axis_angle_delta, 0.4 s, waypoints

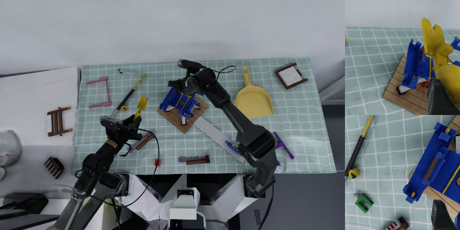R 366 11 246, 25 35 -90, -4 -93 -38, 22. L 232 182 278, 80 -44 -41, -34 -90 28, 21. Camera 0 -11 1062, 30 6 -95, 1 -100 -6

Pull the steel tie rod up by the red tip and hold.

right position: -0.9 -0.8 -5.7; rotation: -0.66 -0.16 0.74 25.2; gripper: 2.2
left position: 1.5 -5.9 -11.9; rotation: -0.80 0.45 -0.40 9.7; gripper: 0.0
